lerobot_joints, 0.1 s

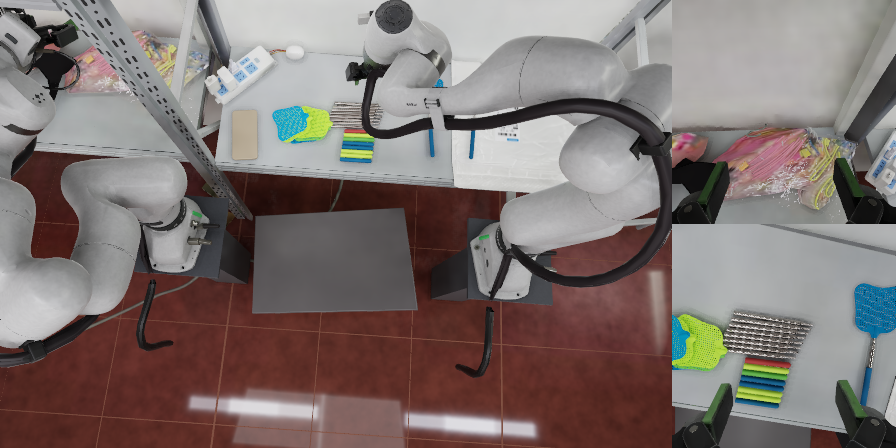R joints 10 0 40 -130 -13 138 49, 373 -58 223, 22 3 -97, 23 -97 2, 90. L joints 8 -68 40 -171 4 158 41, 352 684 387, 84 -1 -55, 0 -100 1, 91. Camera -275 4 1257, 23 1 -97, 8 -100 1
{"right_j1.pos": 10.5, "right_j2.pos": 0.1, "right_j3.pos": 40.4, "right_j4.pos": -129.7, "right_j5.pos": -13.5, "right_j6.pos": 138.5, "right_j7.pos": 49.2, "right_grip.pos": 100, "left_j1.pos": 7.8, "left_j2.pos": -67.9, "left_j3.pos": 39.7, "left_j4.pos": -171.4, "left_j5.pos": 4.3, "left_j6.pos": 158.3, "left_j7.pos": 40.9, "left_grip.pos": 100}

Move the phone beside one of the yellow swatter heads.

{"right_j1.pos": 13.6, "right_j2.pos": 7.8, "right_j3.pos": 41.2, "right_j4.pos": -124.3, "right_j5.pos": -23.2, "right_j6.pos": 138.6, "right_j7.pos": 59.9, "right_grip.pos": 100, "left_j1.pos": 7.8, "left_j2.pos": -67.9, "left_j3.pos": 39.7, "left_j4.pos": -171.4, "left_j5.pos": 4.3, "left_j6.pos": 158.3, "left_j7.pos": 40.9, "left_grip.pos": 100}
